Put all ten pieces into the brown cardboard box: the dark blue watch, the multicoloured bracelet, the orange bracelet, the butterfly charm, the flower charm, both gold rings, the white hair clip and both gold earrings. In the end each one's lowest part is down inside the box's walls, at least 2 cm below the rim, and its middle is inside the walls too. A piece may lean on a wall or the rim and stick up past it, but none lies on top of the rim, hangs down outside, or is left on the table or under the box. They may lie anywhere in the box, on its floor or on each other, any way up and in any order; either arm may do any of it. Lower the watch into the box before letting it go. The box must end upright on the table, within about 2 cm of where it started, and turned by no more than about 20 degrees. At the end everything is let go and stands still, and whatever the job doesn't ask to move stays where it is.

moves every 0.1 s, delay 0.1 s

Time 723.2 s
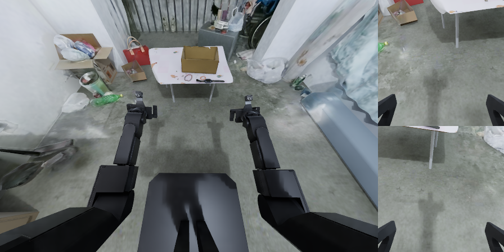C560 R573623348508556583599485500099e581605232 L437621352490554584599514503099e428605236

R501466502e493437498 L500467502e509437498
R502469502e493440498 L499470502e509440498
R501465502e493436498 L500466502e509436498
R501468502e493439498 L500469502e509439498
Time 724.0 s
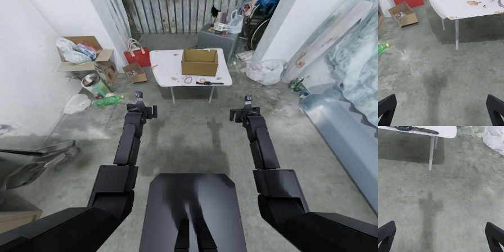C560 R575620348508556582599485500099e583602232 L438618352490554584599514503099e430602235

R502470502e493440498 L500471501e509440498
R501466502e493437498 L500467502e509437498
R502469502e492440498 L500470502e509440498
R501472502e493443498 L500473502e509443498
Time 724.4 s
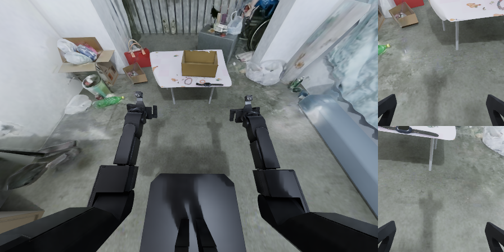C560 R573626351508556582599485500099e581608235 L436623356490554584599514503099e428607239

R502475502e493446498 L500476502e509446498
R502478501e493449498 L499479501e509449498
R502481500e493452498 L500483500e508452498
R502485500e493455498 L499485500e508455498
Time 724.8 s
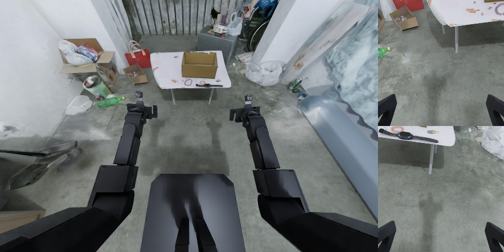C561 R575624349508554584599485500099e582607232 L438622353491552585599514502099e429606237

R501485500e493458498 L499485500e507458498
R500484499e493461498 L499484500e507461498
R499483500e493464498 L498484499e506464498
R499484499e493467498 L499483499e506466498
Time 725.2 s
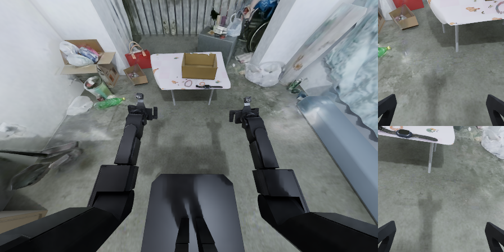C561 R572629344508555583599484501099e579608227 L434627348490553584599515502099e426608231

R498485499e493470498 L502483500e506469499
R500484499e495472498 L502483500e506472499
R500484499e497474499 L501484500e504475499
R501484499e498477499 L499483500e502477499
